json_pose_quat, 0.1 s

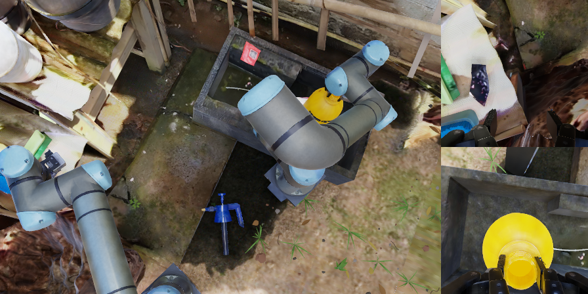R 107 -607 372, 4 12 -99, 87 48 10, 38. L 490 328 538, 4 18 -98, -100 1 -4, 64. Camera 23 51 1727, 17 -16 -97, -69 -72 0
{"right": {"position": [0.107, -0.607, 0.372], "rotation": [0.011, -0.505, -0.861, -0.064], "gripper": 0.038}, "left": {"position": [0.490, 0.328, 0.538], "rotation": [0.077, -0.703, 0.705, 0.048], "gripper": 0.064}}

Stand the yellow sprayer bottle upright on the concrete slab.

{"right": {"position": [0.145, -0.546, 0.401], "rotation": [0.023, -0.490, -0.868, -0.074], "gripper": 0.000}}
